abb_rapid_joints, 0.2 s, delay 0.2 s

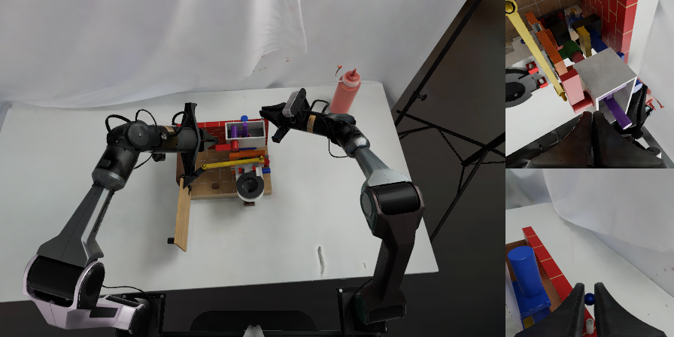R joints 10 122 -88 -86 -52 64, 505 -53 221, 45 86 -26, 89 -46 -1, 7. L joints -15 94 -84 -36 55 -80, 379 86 283, 38 -59 -71, 87 -5 50, 0. Camera -7 -10 940, 42 0 -91, -3 -100 -1
T_ROB_R: MoveAbsJ [10.2,121.7,-87.8,-86.2,-52.0,64.3], vmax, fine, tool0;
T_ROB_R: g_MoveTo 7.4;
T_ROB_L: MoveAbsJ [-14.9,94.0,-83.9,-36.1,54.7,-80.0], vmax, fine, tool0;
T_ROB_L: g_MoveTo 0.0;

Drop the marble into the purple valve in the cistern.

T_ROB_R: MoveAbsJ [10.0,121.2,-87.7,-86.4,-52.1,64.2], vmax, fine, tool0;
T_ROB_R: g_MoveTo 0.0;
